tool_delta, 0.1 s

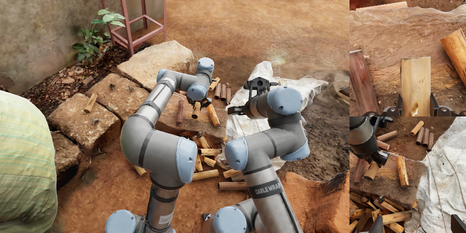R 294 658 484, 0 87 50, 100 -1 2, 88. L 153 902 692, 0 100 -1, 96 0 -29, 36. Camera 1100, 2 82 57, 100 -3 0

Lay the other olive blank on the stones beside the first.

L505461499500500499464
